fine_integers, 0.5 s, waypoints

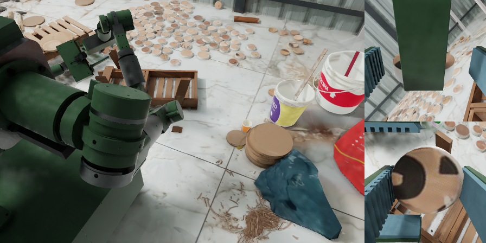R 530 128 292, 46 53 -71, 84 -53 15, 49. L 517 138 286, 84 -53 15, -30 -66 -69, 72. Camera -185 -581 910, 59 30 -75, 44 -90 0
53025,12758,29250,-23287,-13809,-10524,4893,51742,13812,28561,-15363,12080,-22592,7191

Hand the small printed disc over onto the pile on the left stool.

52936,12937,29250,-23272,-13862,-10501,635,52723,13182,28961,-15309,12020,-22632,551
